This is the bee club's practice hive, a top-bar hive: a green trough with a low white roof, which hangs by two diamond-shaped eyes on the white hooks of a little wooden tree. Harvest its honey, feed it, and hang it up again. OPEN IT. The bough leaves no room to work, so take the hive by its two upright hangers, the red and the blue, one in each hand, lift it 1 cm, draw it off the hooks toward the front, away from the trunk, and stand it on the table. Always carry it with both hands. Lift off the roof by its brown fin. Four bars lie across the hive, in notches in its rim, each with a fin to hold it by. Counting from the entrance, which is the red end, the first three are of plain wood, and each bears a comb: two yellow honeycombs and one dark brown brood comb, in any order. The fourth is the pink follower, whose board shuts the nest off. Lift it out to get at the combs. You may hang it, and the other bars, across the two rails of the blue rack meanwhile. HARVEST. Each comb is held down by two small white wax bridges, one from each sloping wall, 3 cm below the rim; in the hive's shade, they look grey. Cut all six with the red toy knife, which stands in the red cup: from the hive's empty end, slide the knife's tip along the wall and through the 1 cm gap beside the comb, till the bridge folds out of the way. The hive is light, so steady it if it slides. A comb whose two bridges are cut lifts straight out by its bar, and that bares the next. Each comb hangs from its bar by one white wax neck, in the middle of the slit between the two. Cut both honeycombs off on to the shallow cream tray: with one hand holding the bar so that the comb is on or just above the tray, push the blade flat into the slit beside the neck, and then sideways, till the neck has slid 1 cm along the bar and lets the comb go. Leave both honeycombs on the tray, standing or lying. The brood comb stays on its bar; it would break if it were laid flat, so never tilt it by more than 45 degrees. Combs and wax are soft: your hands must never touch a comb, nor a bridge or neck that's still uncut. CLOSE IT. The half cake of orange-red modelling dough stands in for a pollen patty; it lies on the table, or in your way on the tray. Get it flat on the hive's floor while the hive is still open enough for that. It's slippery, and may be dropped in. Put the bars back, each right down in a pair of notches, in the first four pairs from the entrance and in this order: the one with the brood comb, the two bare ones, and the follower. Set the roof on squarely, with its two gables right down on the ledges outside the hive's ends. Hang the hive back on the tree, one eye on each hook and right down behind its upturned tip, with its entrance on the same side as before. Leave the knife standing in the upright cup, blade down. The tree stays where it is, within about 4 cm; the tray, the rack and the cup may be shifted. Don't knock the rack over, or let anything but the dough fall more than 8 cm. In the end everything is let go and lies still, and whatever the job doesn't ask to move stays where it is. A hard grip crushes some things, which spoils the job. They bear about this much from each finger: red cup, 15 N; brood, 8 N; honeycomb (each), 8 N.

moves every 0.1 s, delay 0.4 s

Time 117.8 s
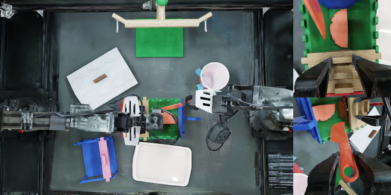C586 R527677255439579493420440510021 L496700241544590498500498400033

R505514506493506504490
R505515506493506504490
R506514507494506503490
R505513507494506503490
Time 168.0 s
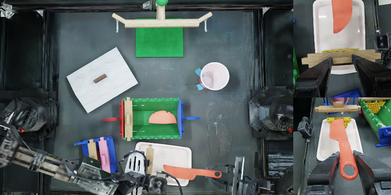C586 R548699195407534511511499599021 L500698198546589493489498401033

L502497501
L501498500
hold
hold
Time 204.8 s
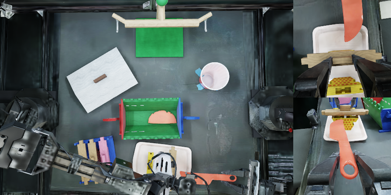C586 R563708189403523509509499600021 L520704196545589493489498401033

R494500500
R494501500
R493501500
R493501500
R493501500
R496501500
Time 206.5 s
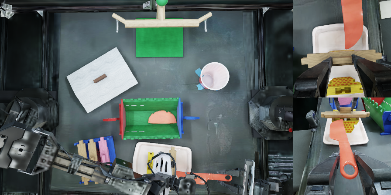C586 R559708189403523509509498600021 L520704196545589493489498401033

R494500501
R494500500
R494500499
R494499499
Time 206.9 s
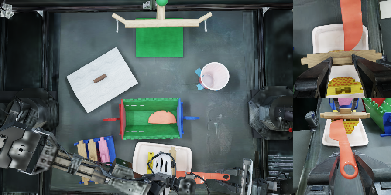C586 R557708190403523509509498600021 L520704196545589493489498401033

R496499500
R498499499
hold
R499499499
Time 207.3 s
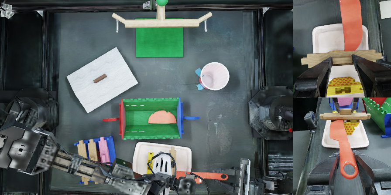C586 R556708190403523509509498600021 L520704196545589493489498401033

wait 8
R500500504
R500501508
R499501512
R499500515
R500500516
R500500518
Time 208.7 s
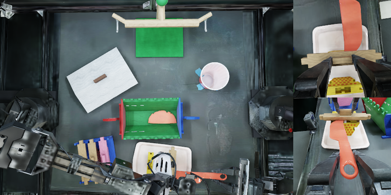C586 R555708190403523509509498600021 L520704196545589493489498401033

R499501516
R499501511
R500501508
R500500506
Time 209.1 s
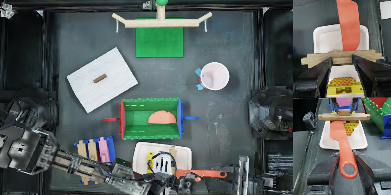C586 R555708193403523507507498600021 L521703197546589494489498401033

R509500504
R517501501
R525498497500500498490
R527495495
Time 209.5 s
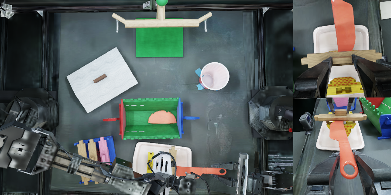C586 R554708195403523508508499600021 L520703197546589494489498401033

R523488494500500496490 L499497499
R517483494499500496490 L500495501
R513483493498500495490 L502493503
R510485493498500496490 L503490503
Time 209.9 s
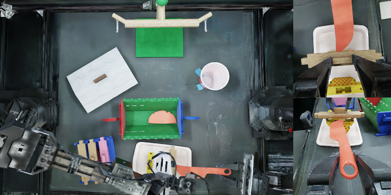C586 R561707195403524510510499600021 L520704196545589493489498401033

R509488493499499497490 L504489503
R508490493499499497490 L504489502
R506494495 L504491502
R504497495 L504489502
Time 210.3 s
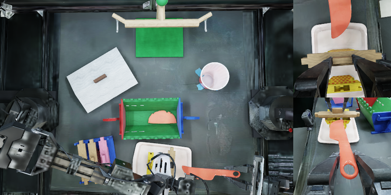C586 R565702194405529511510498599021 L519704196544590493489498401033

R503499495 L505485502
R503499495 L504484502
R502499495 L504484502
R503500495 L504487502
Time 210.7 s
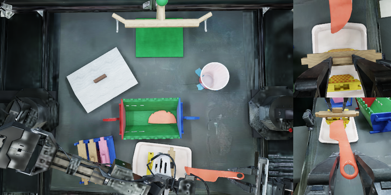C586 R567699194406532511511498599021 L519702196544590494489498401033

R502500496 L504490502
R501500497 L504492502
L504492502
L504492502
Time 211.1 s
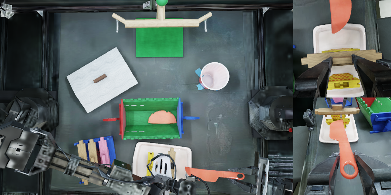C586 R567699193406532511511498599021 L519700196544590493489498401033

L504492503
L503494503
L502497503
L502499502
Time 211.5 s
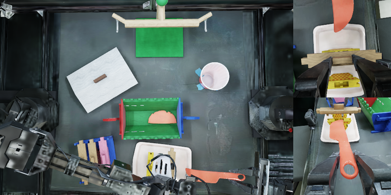C586 R567699193406532510510499599021 L519699196544590493489498401033

L501499501
L501499502
L501501503
L501500502
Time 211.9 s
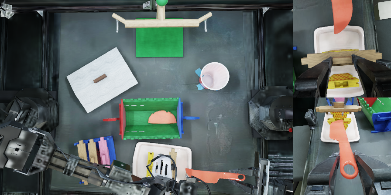C586 R567699193406532510510499599021 L520698196545589493489498401033

L501501502
hold
hold
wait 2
R501492512505503495490 L497493504
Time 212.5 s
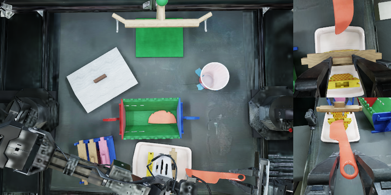C586 R567699193406532510510499600021 L520698196545589493489498401033

R502485523510505491490 L494487509
R502478531508507486490 L491484512
R502477536506509484490 L488488514
R500484527502507489490 L489496510
R501484526500507488490 L486499514501499501490
R502482529499506485490 L482502519501498502490
R501484525498506488490 L485504517
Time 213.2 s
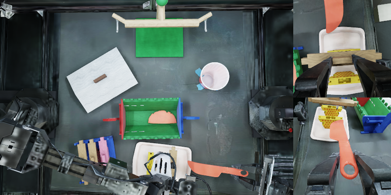C586 R568693201412543519513483598021 L519691199547588493489498401033

R502484525496505488490 L485503519
R503480528495505485490 L483504521500499501490
R501483524495505488490 L485504517
R501482525494505489490 L485504517500498502490
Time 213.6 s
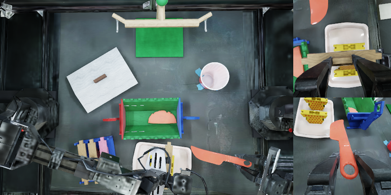C586 R569687211421556525516480597021 L515689204547588494491498400033

R502480527493504488490 L483505517
R502481525493504489490 L484505517
R501480526492506490490 L485505517500499502490
R502478527492505489490 L484506518
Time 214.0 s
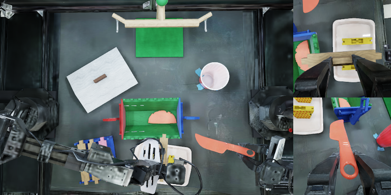C586 R570682219431567526516480597021 L511688210548588494492498400033

R501478527492505491490 L484506517500499502490
R501478528493506492490 L484506518500498502490
R501476529493506493490 L483506518
R501478527493507494490 L483507516
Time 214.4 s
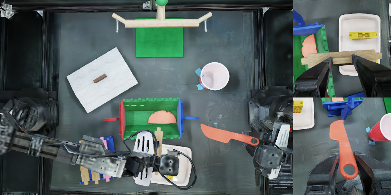C586 R571675229442578523516483597021 L507686216548588495493498400033

R501479529494508494490 L483507518501498503490
R501480530494508494490 L482508520500498503490
R499484526495508496490 L484508517
R499485528495508497490 L484508519
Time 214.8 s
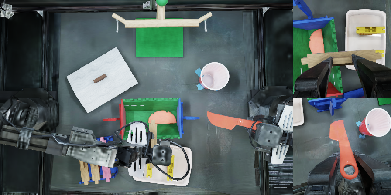C586 R572668240453586521520487597021 L503685222549587495494498400033

R499486530495507495490 L482508520500499503490
R498489526496508497490 L484509516
R498492526496508497490 L485512515500498503490
R497494525495504496490 L486514513500499503490
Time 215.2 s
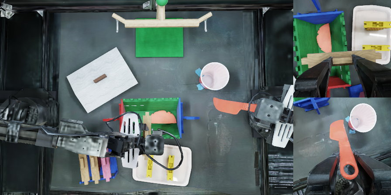C586 R573662251462590520526490596021 L497683229549587496496498400033

R497495528495506496490 L487515512500499503490
R497496525495505498490 L488515511500499503490
R496497519495503499490 L489515508500499503490
R496498516496502500490 L490515507500499504490
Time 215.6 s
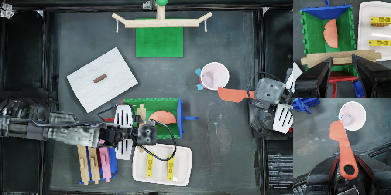C586 R574659261469593520532491594021 L493682235549587497498498400033

R496499513496502500490 L492514505500500503490
R495499511497501500490 L493514503500500503490
R495499510497501500490 L493514503500500504490
R495498510 L493514503500500504490
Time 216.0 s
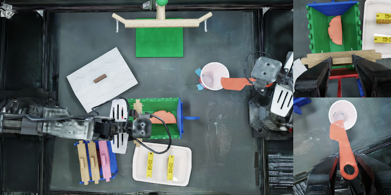C586 R575658269474595517535493593021 L491683239550587498499498400033

R496498510497501501490 L493515503500500504490
R495498509497501501490 L493514503499499504490
R496498507 L495514502500499504490
R496498504 L495514501500500504490
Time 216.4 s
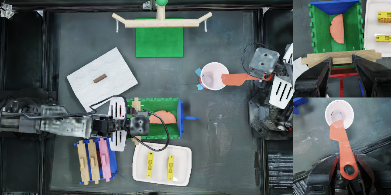C586 R575658272476596515536495593021 L490683240550587498499499400033

R495498502 L495514499500500504490
R495498502 L495514499500500504490
R495498502 L496513499499500503490
R495498501 L496513499500500503490
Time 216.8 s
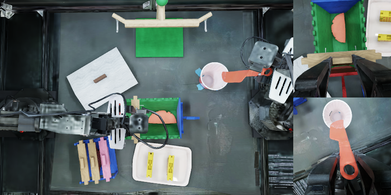C586 R575658274477596513536497593021 L489683241550587499499499400033

R496498501 L497511499
R497499501 L498509499
L499505499
L500502499
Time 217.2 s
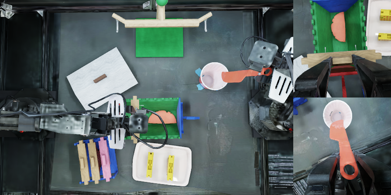C586 R574658274476596512536497593021 L488685241549587498499498400033

hold
hold
hold
hold
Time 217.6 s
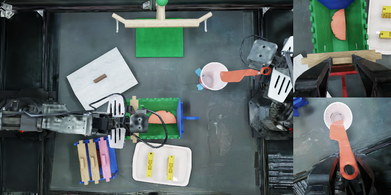C586 R574658274475596512536498593021 L488686241548588498499499400033

L500500499499500501490
L500500499499499502490
L500498499
L502494500
L502497500
L502501500
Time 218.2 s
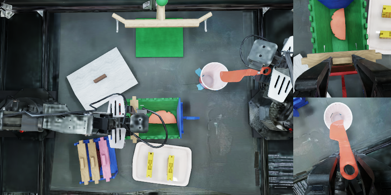C586 R574658274475596512536498593021 L488687241547588498499498400033

L503501500
L501504500
L500507500
L500506500
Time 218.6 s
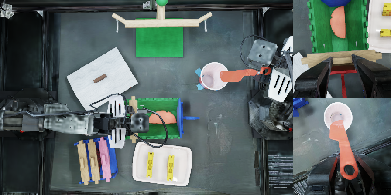C586 R574658274475596512536498593021 L488687241546589498500498400033

L499509501
L498509501
L498508501
L499508500
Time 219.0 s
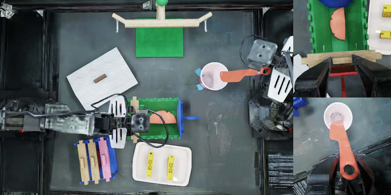C586 R574658274475596512536498593021 L488689241547588498500498400033

L499509500
L498507500
L498508501
L499509501
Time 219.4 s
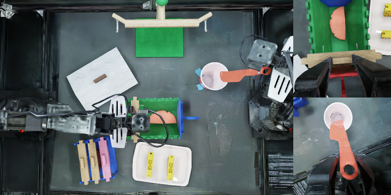C586 R574658274475596512536498593021 L488690241547588498500498400033

L499507500
L498508500
L498509500
L498508501
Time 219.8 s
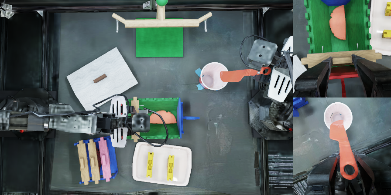C586 R574658274475596512536498593021 L488693241547588498500498400033

L498505501
L498503501
L498502500
L499502500
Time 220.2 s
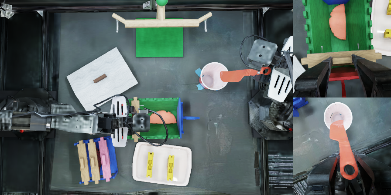C586 R574658274475596512536498593021 L489695241547588498500498400033

L499502501
L498502500
L498501500
hold
hold
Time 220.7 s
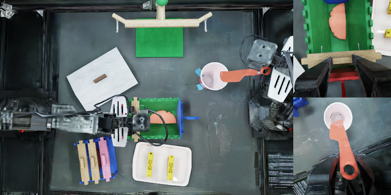C586 R574658274475596512536498593021 L488695241546589498500498400033

hold
L500502500
L500505501
L501506501
L500509501
L500509501
L500510501
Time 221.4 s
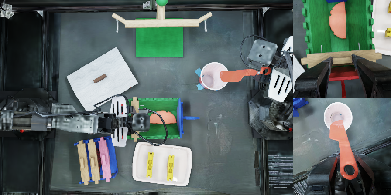C586 R574658274475596512536498593021 L488696241546589498500498400033

L500508501
L499505501
L500503501
L500502501
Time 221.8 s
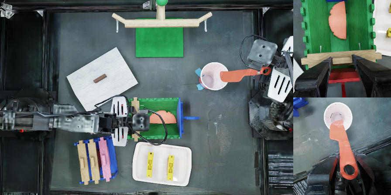C586 R574658274475596512536498593021 L488698241547588498500498400033

L500502501
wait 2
L500501501500500501517
R500499499 L500501501500500501517
R499512500 L498486498500500501514
R497524500501500501490 L497468497
R498524500 L500466496
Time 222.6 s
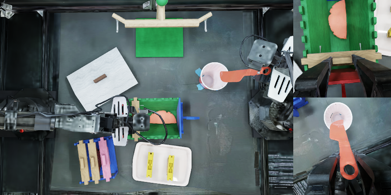C586 R574658274475596512536498593021 L488700241546589498500498400035

R498524498 L493469487500499497500
R498526498 L484473477500498498500
R497529498 L479473471
R498528499500499501490 L475480470501500499500
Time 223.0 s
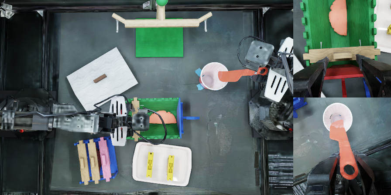C586 R573663275474596513537497593021 L486695241544590498501498400049

R499527498 L471486471501498500500
R499526498501500502490 L471488471
R500524498501500502490 L470493470501499501500
R500523498501500503490 L470496471501499501500
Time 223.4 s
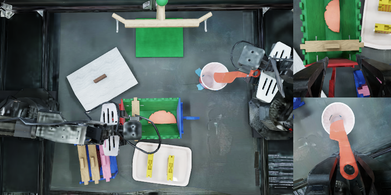C586 R572671275474596513537497593021 L480687233545589500505497400049

R501521498501500503490 L469498471501499501500
R501520498501500503490 L469500471501499500500
R502520498501500503490 L470503472501499500500
R502518498501499503490 L473504474501499500500
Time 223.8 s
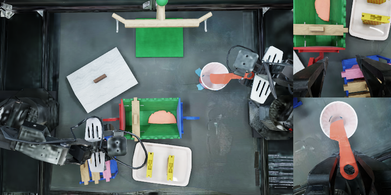C586 R571679275471595514537497593021 L470684223544590501509497400049

R501514498 L480503482
R501512500501500502490 L484505487
R502512499 L487506489502500500500
R502512499500500502490 L488508489
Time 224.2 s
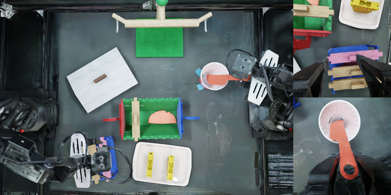C586 R571684274467593516536497593021 L461685214543590502512496401049

R502510499 L489507491
R502508500 L491506493501500501500
R503508500500501500490 L492506494
R502508499 L493505494
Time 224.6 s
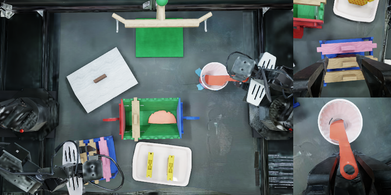C586 R571687274465592517536497593021 L456687209543590502513496401049

R502508499501500501490 L493506494
R502508499 L493505494
R502506499 L494505496
R502505499 L497503498
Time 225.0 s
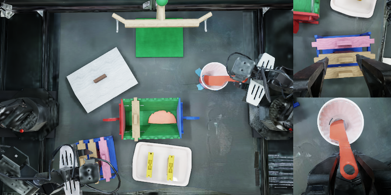C586 R571689274463592517536497593021 L453688206542591503514496401049

R502504499 L498501499
R502503499 L499502500
R502503499
R502504499 L498502500
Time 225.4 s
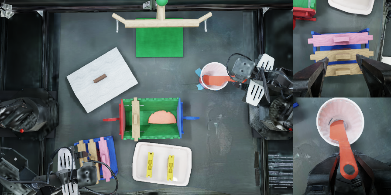C586 R571691275462591518536497593021 L452689204542591503514496401049

R502502499 L499501499
R501501499 L499500499
hold
hold
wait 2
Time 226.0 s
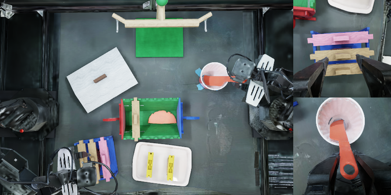C586 R571691274462591517536497593021 L451690204542591503513497401049

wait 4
L501510499501499499500
L501520499
L500528498
L500530499
L499521500
L499510500
L499504501
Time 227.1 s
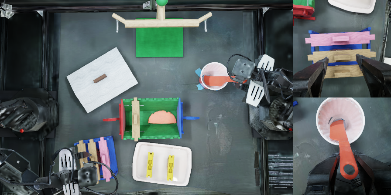C586 R572691274463591517536497593021 L451694204543590504515498401049

L499503502
L499502501
L499502501
R500501500500500500524 L500501501500499499460
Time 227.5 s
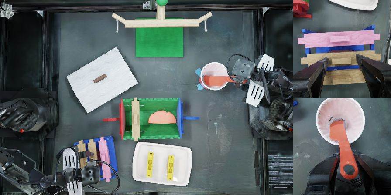C586 R572691274463591517536497593021 L452699203543590504514498401049

R499500501500501500524 L500502501500499500460
R499500501500501500519 L499501500500500500465
L499501500500500500468
L499501500500500500468
L499501501500500500468
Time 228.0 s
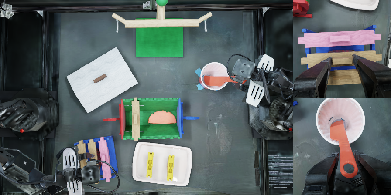C586 R572691274463591517536497593033 L452700204543590505515498401034

hold
R499494500504500507500 L499490500
R499488500508501513500 L500479500
R500484500510502518500 L501468499
R499483500511502519500 L504461496
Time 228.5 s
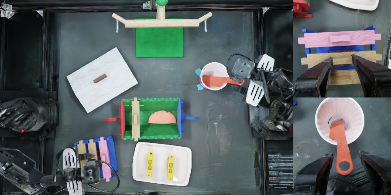C586 R572692274463591518537497593044 L452700204544590505515498401033

R499483500511502519500 L504458496
R499482499511501519500 L504455496
R499482499511501519500 L509456498
R499481499511501519500 L514459499
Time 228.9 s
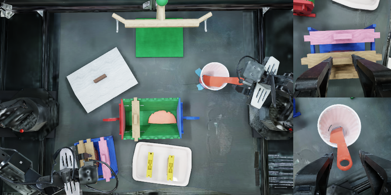C586 R571687274447580527539494592044 L450693204542591506515499401033

R498481497511499519500 L520463503499501498490
R497481496511498519500 L524465506
R495483490509495519500 L530470507499501498490
R493485484508492518500 L535474509
